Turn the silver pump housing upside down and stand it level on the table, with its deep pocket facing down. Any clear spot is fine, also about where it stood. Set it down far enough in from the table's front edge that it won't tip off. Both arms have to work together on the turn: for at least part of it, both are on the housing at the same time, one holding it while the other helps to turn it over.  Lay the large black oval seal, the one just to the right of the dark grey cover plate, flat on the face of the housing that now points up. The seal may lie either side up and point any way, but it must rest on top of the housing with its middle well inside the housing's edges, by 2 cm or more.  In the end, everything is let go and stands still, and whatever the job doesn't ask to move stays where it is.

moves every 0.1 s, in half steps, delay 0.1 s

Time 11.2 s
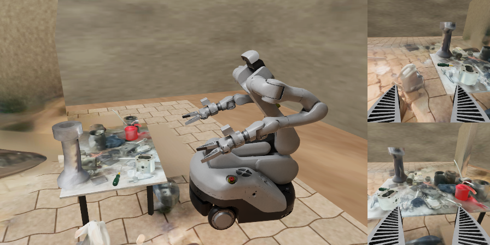C520 R499663699407535487485497599119e662616702 L519666571408538488486499599119e680611592 E500533

B516516495
B517516495
B517516495
B517516496
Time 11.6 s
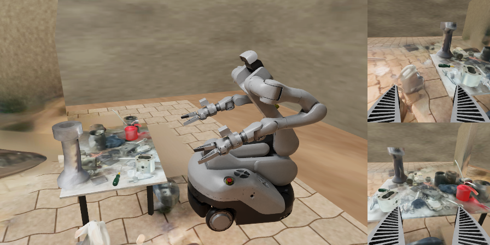C520 R496663696407535488486497599119e660616698 L516666568408538489487499599119e677611588 E500533

B513512497
B509508498
B505505499
hold
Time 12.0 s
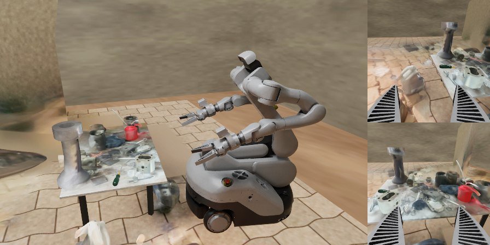C520 R494663693407535489487497599119e658616694 L513666565408538489488499599119e674611584 E500533

hold
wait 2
R492512487500498498500 L486504512501506494500
R485522474500494496500 L473510525500512486500
R479534461503492494500 L454510543500518480500
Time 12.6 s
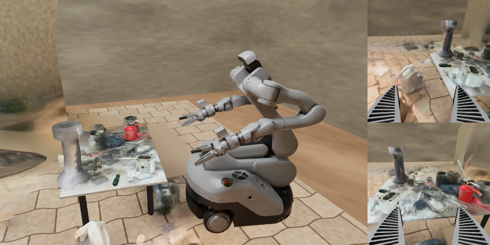C520 R493664692407536488486497599119e656618695 L511667566409541491490499600119e671615582 E500533

R474538452503490494500 L443510552501522478500
R481524472500494496500 L458500533499514488500
R479522471500494496481 L454496533497514490489
R477534459501492494481 L450508544498518482489
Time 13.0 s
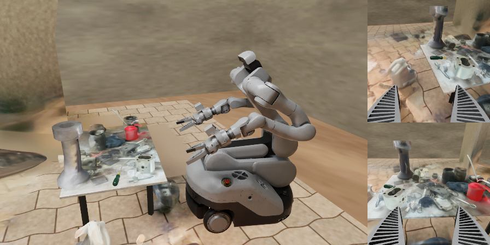C520 R489670684410539483481497598113e652626697 L503670573415553501501500600116e657635572 E500533

R476530463502492496493 L451500538498516486495
R476526467502494496482 L447496536498516498489
R486518480502496496482 L468502518497508490489
R483520476502494496491 L465508522496508481495e360466322
